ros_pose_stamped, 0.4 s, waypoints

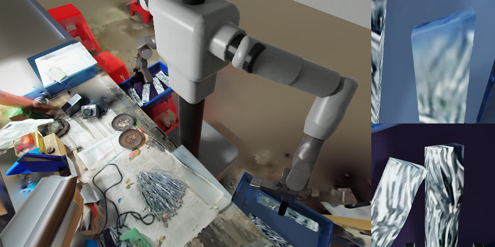R 43 -463 -39, 30 -10 -95, 93 -19 32, 57. L -15 596 -58, -7 19 -98, -94 -34 0, 32. Camera 468 500 892, -40 -45 -80, -75 66 0
right_pose: {position: {x: 0.0430, y: -0.4632, z: -0.0388}, orientation: {x: 0.766, y: 0.623, z: 0.085, w: 0.136}}
right_gripper: {position: 0.0571}
left_pose: {position: {x: -0.0154, y: 0.5958, z: -0.0581}, orientation: {x: -0.814, y: 0.572, z: 0.082, w: 0.059}}
left_gripper: {position: 0.0319}

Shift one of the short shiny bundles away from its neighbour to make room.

right_pose: {position: {x: 0.0675, y: -0.4685, z: -0.0830}, orientation: {x: 0.774, y: 0.624, z: -0.017, w: 0.106}}
right_gripper: {position: 0.0566}
left_pose: {position: {x: 0.0208, y: 0.5793, z: 0.0043}, orientation: {x: -0.883, y: 0.470, z: 0.017, w: 0.006}}
left_gripper: {position: 0.0000}
